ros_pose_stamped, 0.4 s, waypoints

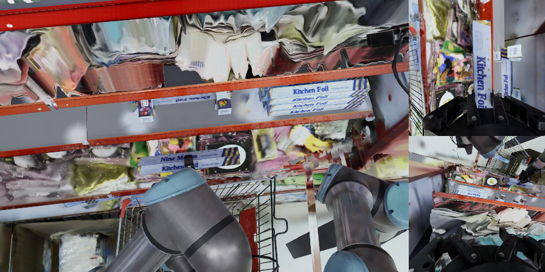R 321 -391 543, 53 -2 -85, 14 99 7, 87. L 406 43 24, 80 -30 -51, 48 -18 86, 34. Camera 58 162 1226, 32 -16 -94, -45 -89 0
right_pose: {position: {x: 0.3212, y: -0.3914, z: 0.5427}, orientation: {x: 0.075, y: 0.958, z: 0.014, w: 0.277}}
right_gripper: {position: 0.0873}
left_pose: {position: {x: 0.4061, y: 0.0428, z: 0.0237}, orientation: {x: 0.715, y: 0.496, z: 0.283, w: 0.403}}
left_gripper: {position: 0.0345}

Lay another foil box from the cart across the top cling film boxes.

right_pose: {position: {x: 0.3212, y: -0.3914, z: 0.5427}, orientation: {x: 0.075, y: 0.958, z: 0.014, w: 0.278}}
right_gripper: {position: 0.0874}
left_pose: {position: {x: 0.4999, y: 0.0021, z: 0.1615}, orientation: {x: 0.638, y: 0.446, z: 0.359, w: 0.515}}
left_gripper: {position: 0.0004}
